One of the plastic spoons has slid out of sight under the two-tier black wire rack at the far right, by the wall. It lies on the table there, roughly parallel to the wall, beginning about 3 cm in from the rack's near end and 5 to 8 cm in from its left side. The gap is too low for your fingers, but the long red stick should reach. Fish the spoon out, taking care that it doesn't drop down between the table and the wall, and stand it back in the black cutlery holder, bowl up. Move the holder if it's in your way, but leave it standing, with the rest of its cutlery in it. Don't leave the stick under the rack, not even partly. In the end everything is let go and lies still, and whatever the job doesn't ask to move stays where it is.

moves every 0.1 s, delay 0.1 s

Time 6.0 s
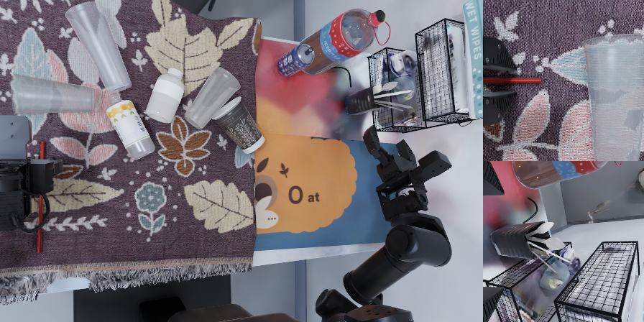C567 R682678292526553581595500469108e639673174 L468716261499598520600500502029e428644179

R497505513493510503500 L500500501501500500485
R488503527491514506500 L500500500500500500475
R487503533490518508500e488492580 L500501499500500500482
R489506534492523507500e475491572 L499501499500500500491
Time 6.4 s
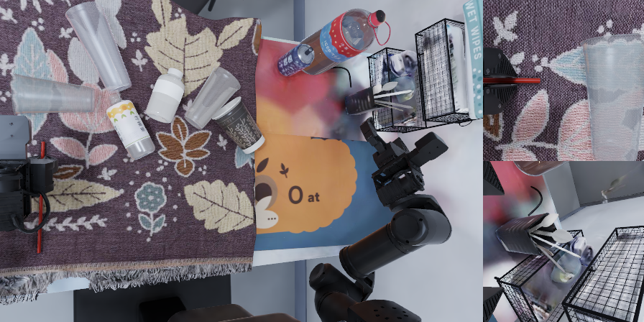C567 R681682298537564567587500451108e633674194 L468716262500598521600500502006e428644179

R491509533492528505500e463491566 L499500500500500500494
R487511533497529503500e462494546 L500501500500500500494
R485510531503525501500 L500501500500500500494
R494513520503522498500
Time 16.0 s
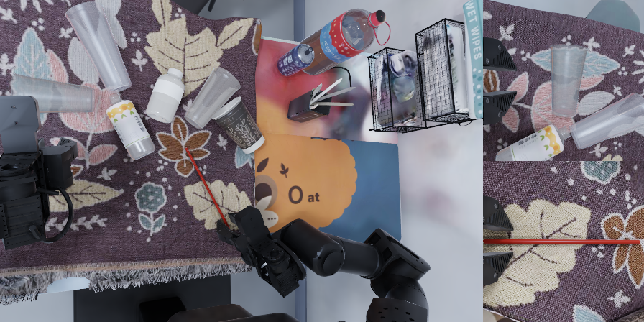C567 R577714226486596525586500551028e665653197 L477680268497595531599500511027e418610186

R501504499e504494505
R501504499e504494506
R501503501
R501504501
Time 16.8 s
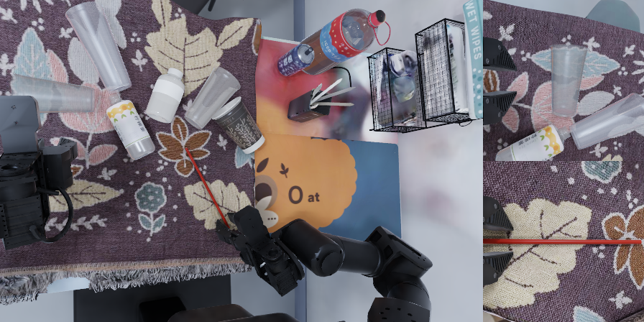C567 R577715226486596525586500551028e665652198 L477680268497595531599500511027e418610186

hold
hold
R500500499500500500485
R500500499500500500485
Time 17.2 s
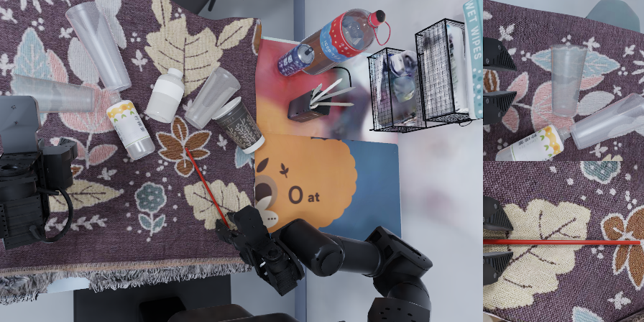C567 R577715226486596525586500551025e665652198 L477680268497595531599500511027e418610186

R500500500500500500475
R500500500500500500482
R500500500500500500491
R500500500500500500494
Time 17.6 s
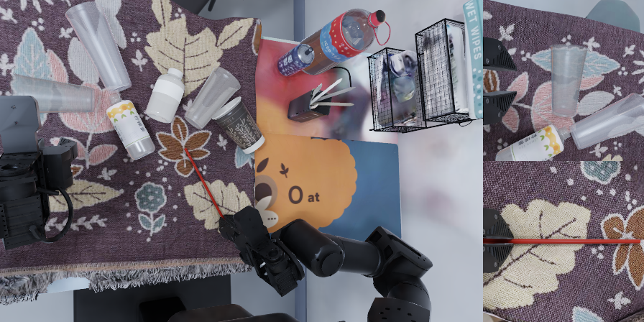C567 R577715226486596525586500551006e667651198 L477680268497595531599500511027e418610186

R500500500500500500494
R500500500500500500494
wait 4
R504489503503500503494
R507477505506501506494
R521467509505503507494
R531462511503505508494
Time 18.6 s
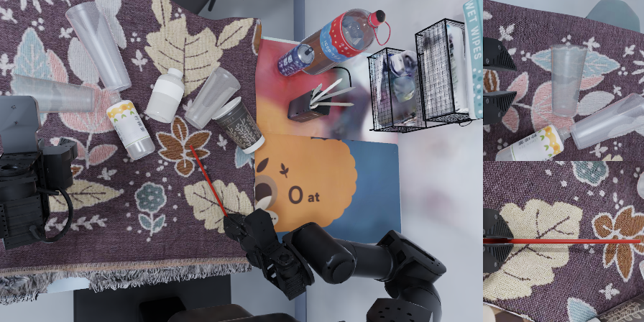C567 R579707228478593529587505549006e674636196 L477680268497595531599500511027e418610186

R549464515502509506494
R559468513500511504494
R572480509500515499494e486342497
R580489507501519496494e470378485
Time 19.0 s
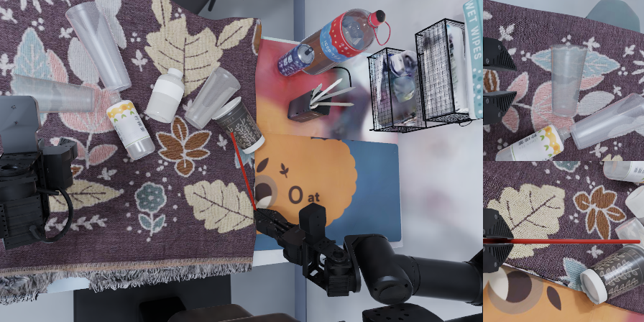C567 R596695233473590534592513537006e683596194 L477680268497595531599500511027e418610186

R585499502500522493494
R581504500500523493494
R581506501500521493494
R578506502500519494494
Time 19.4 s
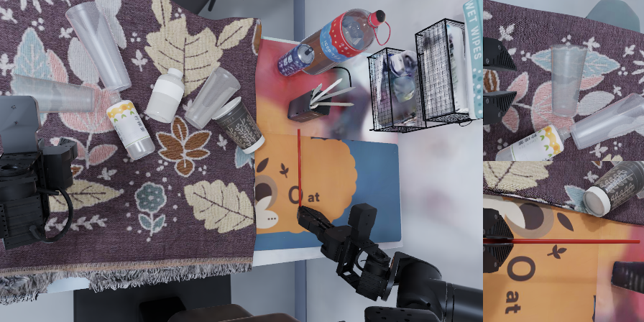C567 R628695234490591540599507508006e674563189 L477680268497595531599500511027e418610186

R578507503499516494494
R576508504499512494494
R576508505499508495494e498496491
R575508504498505495494e501500493
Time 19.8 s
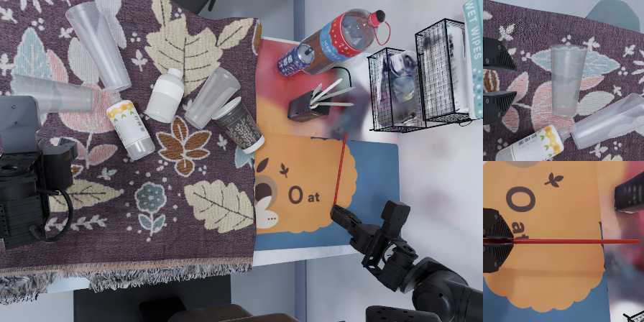C567 R661699234505592538599500487006e671558186 L477680268497595531599500511027e418610186

R575508506498502495494
R572509506497499496494
R572511504496499496494
R573511505496499496494
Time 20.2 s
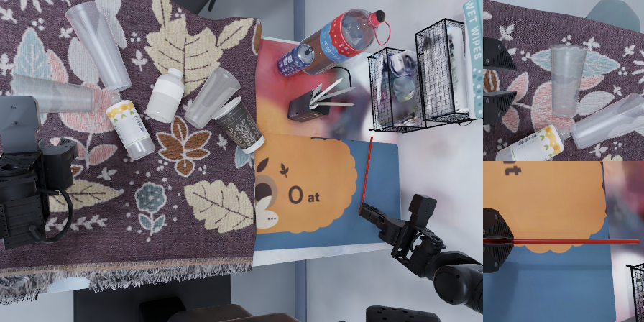C567 R687702235510593534599495487006e672560186 L477680268497595531599500511027e418610186

R566512504497499497494
R561512504497499497494
R550515502497500498494
R542515504498500498494
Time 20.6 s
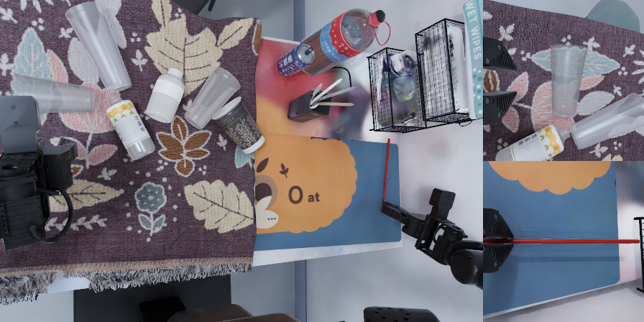C567 R713707236512595529599491489006e676567189 L477680268497595531599500511027e418610186

R531514502498500499494
R524512502
R513507501
R504502500
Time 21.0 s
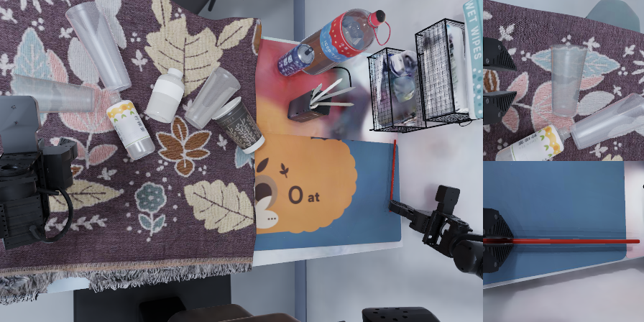C567 R726712236513595527599489489006e680575191 L477680268497595531599500511027e418610186

hold
hold
R501502503
R501504505501500500494
R500504504
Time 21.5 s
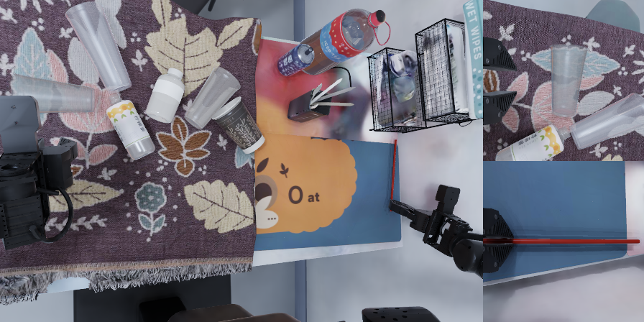C567 R726713237513595528599489489006e680576192 L477680268497595531599500511027e418610186

R500503502
R501503501
R501503501
R500504500
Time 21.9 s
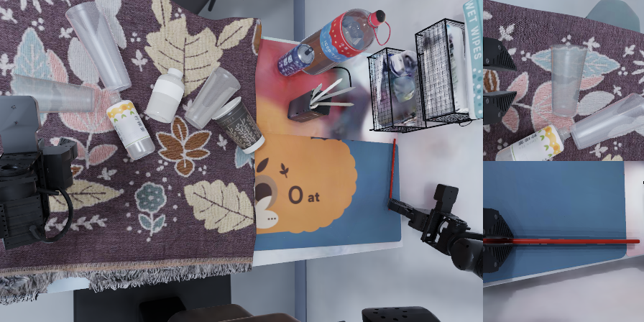C567 R726714237513595528599489489006e681577192 L477680268497595531599500511027e418610186

R500503501
R500504500
R501504501
R500500500
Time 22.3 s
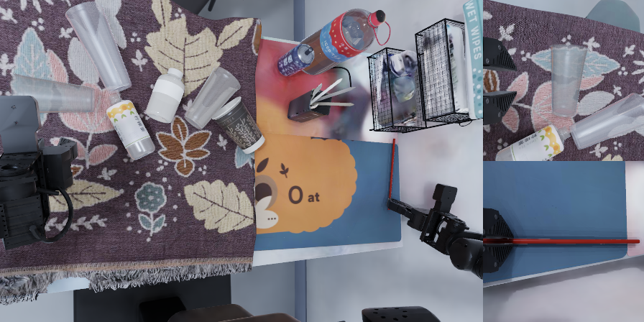C567 R727715238514595528599489489006e681578192 L477680268497595531599500511027e418610186

R500500500
hold
hold
hold
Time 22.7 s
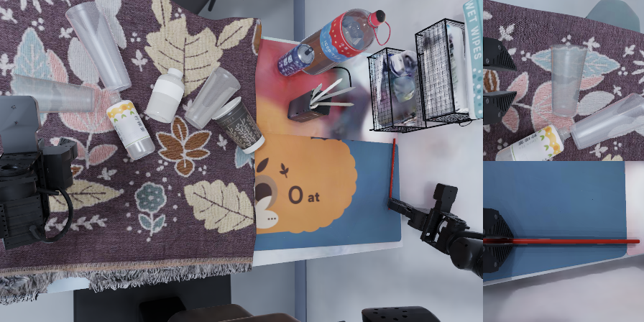C567 R727715238514595528599489489006e681578192 L477680268497595531599500511027e418610186

hold
R497498505499500499494
R495495509498500498494
R493495522499500494494
R493497532499500491494
R488500539499500491494
